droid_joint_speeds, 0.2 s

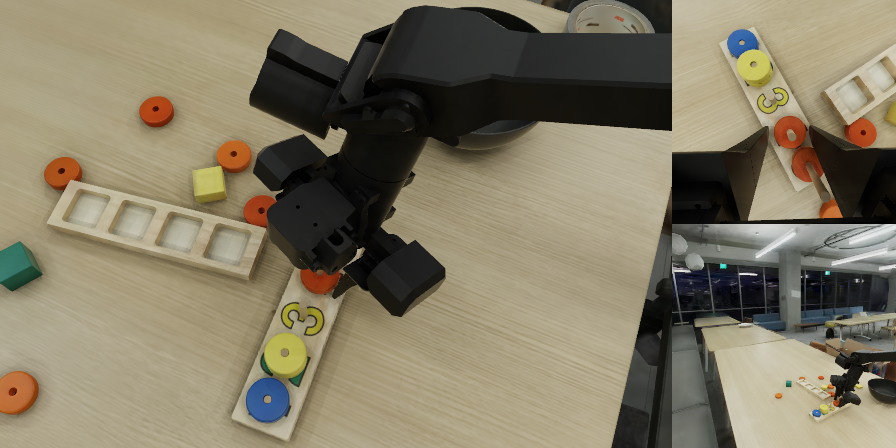R joints -17 132 112 -58 -22 -61, 491 -81 29, 29 31 -91, 73 -68 0, 47. Camera 456 129 549, 4 -44 -89, -100 -9 -1

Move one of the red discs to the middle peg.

[0.00, 0.00, 0.01, -0.01, 0.00, 0.00, 0.52]
